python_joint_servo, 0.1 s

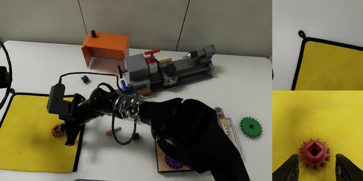R joints 56 132 -88 60 27 -90, 239 204 69, -4 71 -70, 100 6 1, 37. L joints 11 66 -43 1 34 -1, 298 373 229, 56 15 -81, 22 -97 -3, 99. Camera 6 -54 708, 51 3 -86, 6 -100 0
right.servo_j([0.974, 2.300, -1.544, 1.049, 0.472, -1.577])
right.gripper.move(0.037)
left.servo_j([0.195, 1.153, -0.759, 0.010, 0.601, -0.011])
left.gripper.move(0.099)

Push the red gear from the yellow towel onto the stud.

right.servo_j([0.999, 2.359, -1.588, 1.050, 0.444, -1.579])
right.gripper.move(0.038)
left.gripper.move(0.100)
